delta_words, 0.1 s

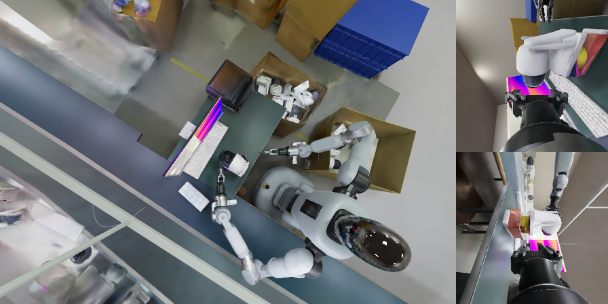R 217 1387 99, -100 0 -5, 0 -100 0, 23. L -54 1261 11, -5 25 97, -15 95 -26, 101. Camera 1528, 0 100 8, 100 0 0

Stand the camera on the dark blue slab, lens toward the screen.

R right 0 tipaway 0 open 1 L left 10 up 10 near 18 tipaway 0 open 1
